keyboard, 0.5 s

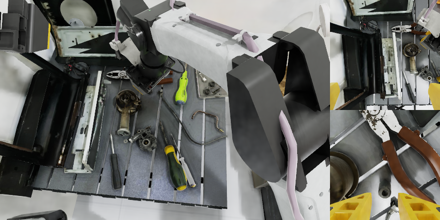R -69 506 343, -21 96 18, 65 0 76, 25. L -244 245 251, 6 89 46, 99 -2 -11, 94. Camera 555, -4 89 46, 100 5 0

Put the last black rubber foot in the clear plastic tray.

R> a1 f13 x1
